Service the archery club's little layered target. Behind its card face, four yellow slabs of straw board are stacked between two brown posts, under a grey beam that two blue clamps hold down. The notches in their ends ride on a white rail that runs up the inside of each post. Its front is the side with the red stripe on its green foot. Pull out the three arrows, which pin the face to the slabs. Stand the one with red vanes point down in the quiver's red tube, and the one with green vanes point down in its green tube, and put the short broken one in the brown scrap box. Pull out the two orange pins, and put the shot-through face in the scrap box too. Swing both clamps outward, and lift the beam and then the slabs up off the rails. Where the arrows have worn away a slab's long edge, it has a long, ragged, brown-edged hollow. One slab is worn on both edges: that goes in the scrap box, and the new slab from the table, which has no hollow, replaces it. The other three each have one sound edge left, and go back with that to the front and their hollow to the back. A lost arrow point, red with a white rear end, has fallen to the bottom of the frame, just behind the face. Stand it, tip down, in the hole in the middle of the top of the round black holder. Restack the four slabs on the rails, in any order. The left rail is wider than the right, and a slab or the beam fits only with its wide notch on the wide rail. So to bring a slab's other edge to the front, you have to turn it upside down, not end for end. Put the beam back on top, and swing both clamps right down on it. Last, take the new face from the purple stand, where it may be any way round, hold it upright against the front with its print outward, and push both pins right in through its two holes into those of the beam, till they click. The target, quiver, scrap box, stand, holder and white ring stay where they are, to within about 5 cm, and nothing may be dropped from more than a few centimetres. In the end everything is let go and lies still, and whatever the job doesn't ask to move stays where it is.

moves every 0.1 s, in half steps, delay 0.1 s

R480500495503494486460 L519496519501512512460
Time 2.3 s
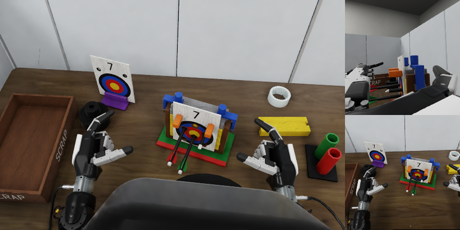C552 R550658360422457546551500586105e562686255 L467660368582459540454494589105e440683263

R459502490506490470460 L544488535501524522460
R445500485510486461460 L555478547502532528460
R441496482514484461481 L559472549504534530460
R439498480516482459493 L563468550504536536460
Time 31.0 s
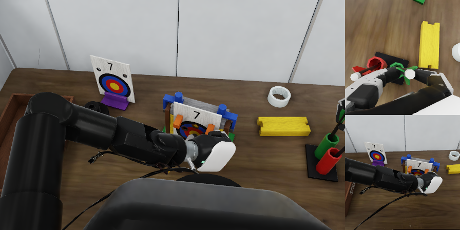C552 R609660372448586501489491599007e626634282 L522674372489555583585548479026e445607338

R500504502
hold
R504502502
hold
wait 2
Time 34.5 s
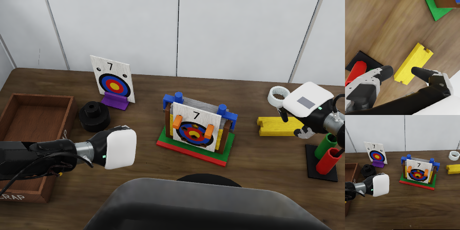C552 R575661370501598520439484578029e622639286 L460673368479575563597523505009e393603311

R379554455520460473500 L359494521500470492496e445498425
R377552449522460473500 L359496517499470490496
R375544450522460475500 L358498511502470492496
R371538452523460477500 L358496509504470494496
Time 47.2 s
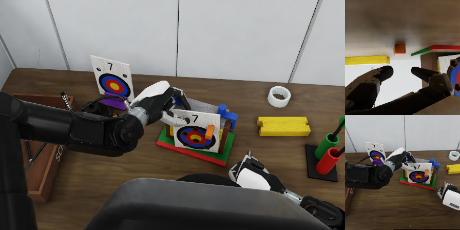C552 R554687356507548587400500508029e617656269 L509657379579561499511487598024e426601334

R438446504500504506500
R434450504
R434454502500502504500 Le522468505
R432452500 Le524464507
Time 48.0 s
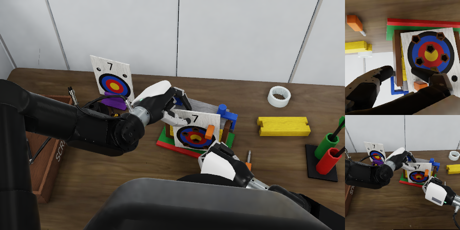C552 R532671357511550586401498514029e608659284 L509657379579562499512486598024e430594335

R472474506504504498500 Le516480503
R470474506504504498500e485480551 Le516480503
R472478504e491470551
R478480505504500498500
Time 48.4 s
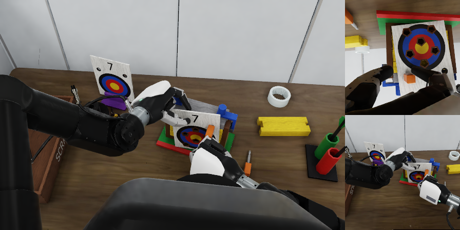C552 R527667357514548586401499517029e605658290 L509657379579561499512486598024e432592335

R482482505
R484484503502502498500
R484488501e492480533
R484488501e494476534
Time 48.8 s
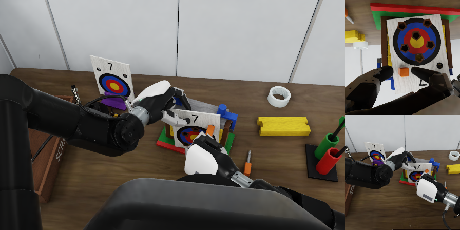C552 R525665358516547587402500518029e604656295 L509657379579562499512486598024e432592335

R488488503
R494490502
R498496500 Le506492502
R498498500 Le506492502
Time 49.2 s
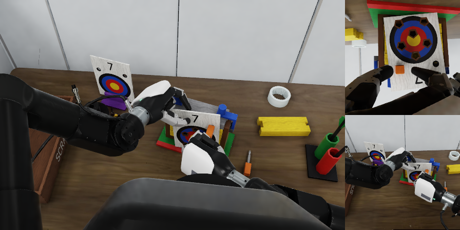C552 R523663358516546587402501518029e603653299 L509657379579561499512486598024e432592335

hold
hold
hold
hold
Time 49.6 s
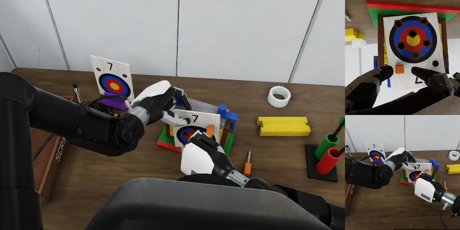C552 R522663358516546587402500518029e603653299 L509657379579561499512486598024e433591335

hold
R503498514502502500500 L500500500498500500473
R507498524 L500500500500500500473
R510498529502504500500 L500498500500500500494
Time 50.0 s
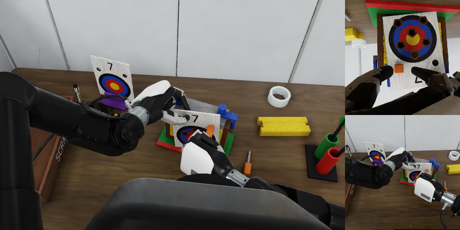C552 R522663359516546587402500518029e603652300 L509657379579562499512486598007e433591335

R510500525
R507498520e503482514
R505498516e505480514
R507498516
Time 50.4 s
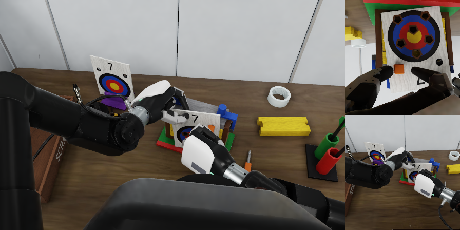C552 R523663363517546587402499520029e603651301 L509657379579562499512486598003e433591335

R509502517
R507502518
R507500514
R504500508
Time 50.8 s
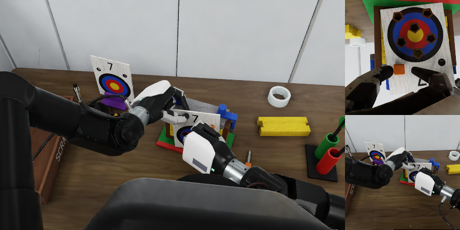C552 R524663366517546587402500520029e603649302 L509657379579562499512486598003e433591335

R504500504
R504500504
R502500504
hold
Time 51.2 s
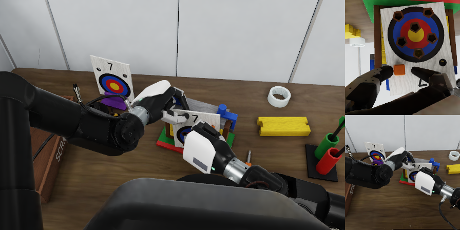C552 R524663366517546587402500520029e603649302 L509657379579562499512486598003e433591335

hold
hold
hold
R502500500500502500473
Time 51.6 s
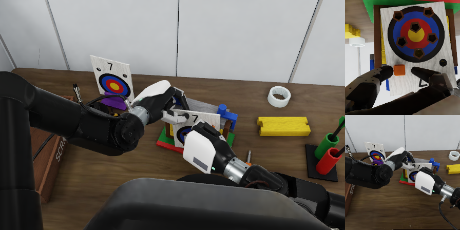C552 R524663366517546587402500520029e603649302 L509657379579562499512486598003e433591335

R502500500500502500473
R500500498500500500490
R500500500500500500495
R500500500500500500495
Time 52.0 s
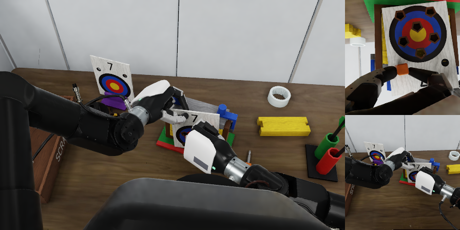C552 R525663367518546587402500520016e604649302 L509657379579562499512486598003e433591335

R500500500500500500495
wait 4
R498500494
R495500488
R495500486
R493500484
R493502482
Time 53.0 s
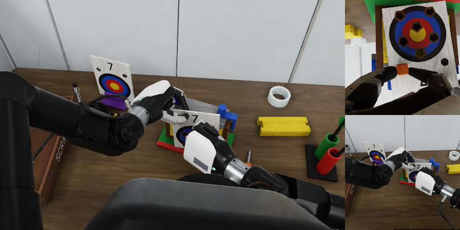C552 R525663366518546587402499521016e604649302 L509657379579562499512487598003e433591335

R493502484
R493502484
R491502483
R493502484
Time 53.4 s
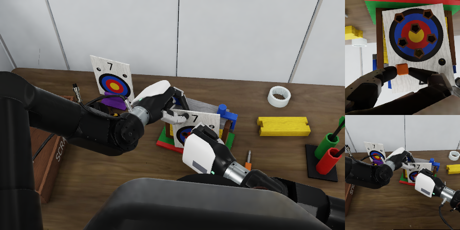C552 R524663363518546587402499521016e603650302 L509657379579562499512487598003e433591335

R491502485e498496504
R493502484e498496506
R493502484
R493502484
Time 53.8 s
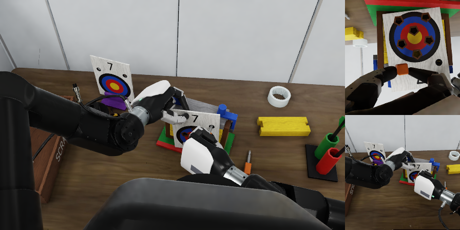C552 R523663361518546587402500521016e603650302 L509657379579562499512487598003e433591335

R493502484
R493502486
R493504484
R491504483
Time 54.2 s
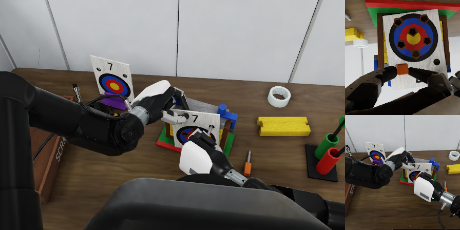C552 R522663359518546587402499521016e602650302 L509657379579562499512487598003e433591335

R491502483
R495502490
R498502494
R500504496
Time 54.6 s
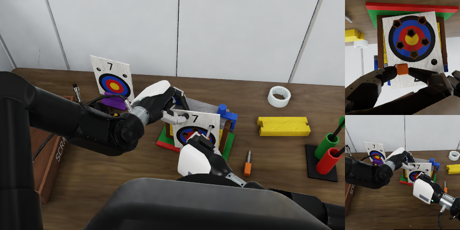C552 R521662357518546587402499521016e602651301 L509657379579562499512487598003e433591335

R500504498
R500504498
R498504498
R500502498
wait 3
R495500486
R490500473
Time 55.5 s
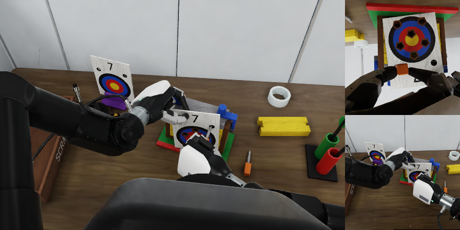C552 R521663356518546587402500521016e602652301 L509657379579562499512487598003e433591335

R488508461498498502490
R491514454496496504490
R534530472492498506490
R572540490490500507490e572478439
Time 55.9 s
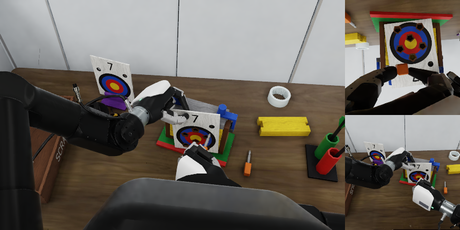C552 R520664350516547587402498519016e603654298 L509657379579562499512487598003e433591335

R611544507492504502490
R625544516494508498490
R628542524498510498490 L493488482
R628540532500510498490 L488476463
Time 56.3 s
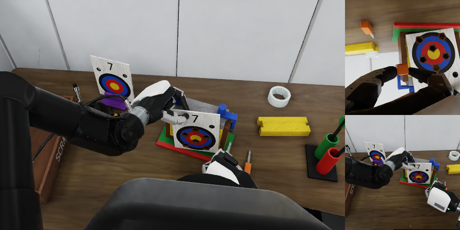C552 R537671350515551585402497519016e616648287 L509657379579562499512487598003e432590335

R626542534502508496490 L469464454494510500500
R628540534504508494490e532488436 L449458459488520503500
R624544531504506494490e520504435 L418450467488526507500
R622552525504506496490 L396446474491528511500
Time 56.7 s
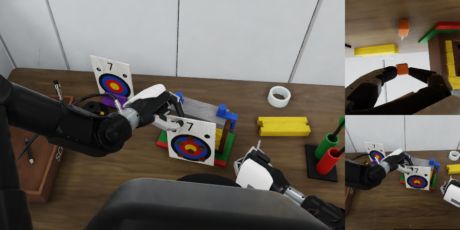C552 R559678356518548586402498521016e624643276 L504652369577562486523493597003e425583330

R589566515502506498490 L383450479497526516500
R557570509 L379456481501526520500
R522562503e472556474 L377462483505524524500
R504550500e468560472 L377468483508526528500e431470426
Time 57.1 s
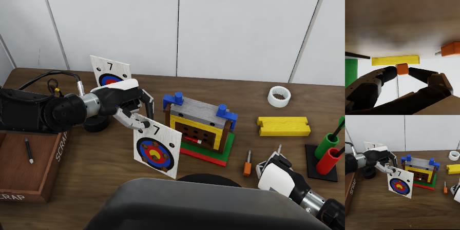C552 R574690359521547586403501524016e624646270 L483644363564570468543501590003e409572318

R502528500 L377474485510526535500e442476431
R504512500 L377480489510524539500
L381484493513526545500
Re487522481 L382490497513526549500
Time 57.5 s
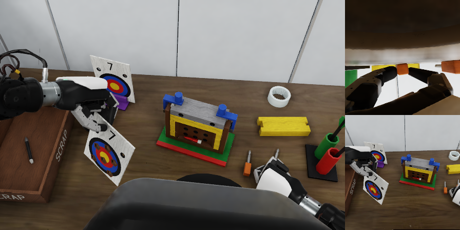C552 R573695359521547586403499524016e620653266 L459642359536585462559511580003e400567306

Re485526477 L384502503513524555500e484490471
L386510509512522557500e489498483
L397522514507518556500
L403532518505516556500
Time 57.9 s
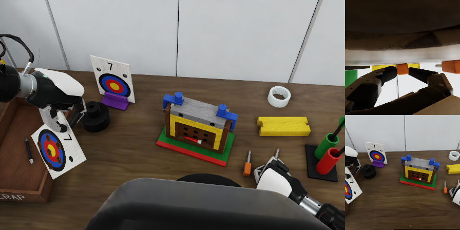C552 R573695359521547586403499524016e619656264 L436643360494594466565530570003e398564302

Re487518485 L415540519503514554500
Re485522483 L429546518501512550500
L441548518501510546500
L447550515499508542500
